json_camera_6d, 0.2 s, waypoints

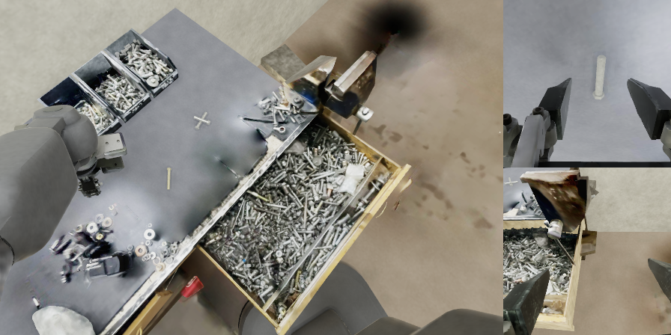R 565 -167 572, -70 -22 68, 53 -80 28, 88. L -411 39 705, -35 29 89, 34 92 -17, 51. Camera 713, 0 -33 -94
{"right": {"position": [0.565, -0.167, 0.572], "rotation": [-0.480, -0.560, -0.676, 0.530, -0.799, 0.285], "gripper": 0.088}, "left": {"position": [-0.411, 0.039, 0.705], "rotation": [0.871, -0.246, 0.426, 0.342, 0.925, -0.166], "gripper": 0.051}}

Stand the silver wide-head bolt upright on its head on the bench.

{"right": {"position": [0.565, -0.167, 0.572], "rotation": [-0.480, -0.560, -0.676, 0.530, -0.799, 0.285], "gripper": 0.088}, "left": {"position": [-0.414, 0.039, 0.705], "rotation": [0.867, -0.244, 0.434, 0.345, 0.923, -0.168], "gripper": 0.050}}
